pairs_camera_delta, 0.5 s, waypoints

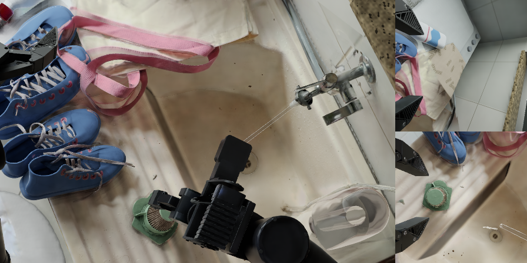R -37 147 1101, -29 12 95, 87 44 21, 77. L -263 -183 942, 35 -60 72, 90 42 -9, 103. Camera 1438, 0 -18 -98

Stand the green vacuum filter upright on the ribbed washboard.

done
